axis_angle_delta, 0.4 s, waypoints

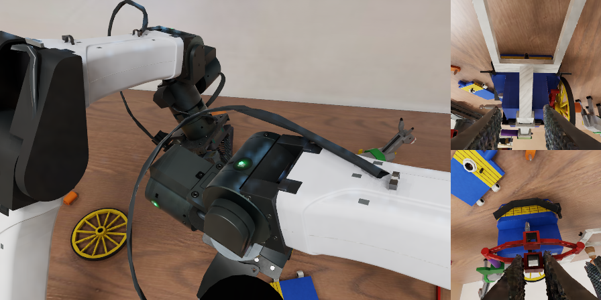R 196 -31 160, 44 -14 -89, 37 93 4, 15. L 352 30 134, -18 -46 -87, 94 -34 -1, 34. Camera -25 2 567, 70 4 -71, 9 -100 3

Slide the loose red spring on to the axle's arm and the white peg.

right position: 1.6 -1.0 -7.3; rotation: -0.85 -0.05 0.52 3.3; gripper: 0.0
left position: 0.0 0.0 0.0; gripper: 3.6
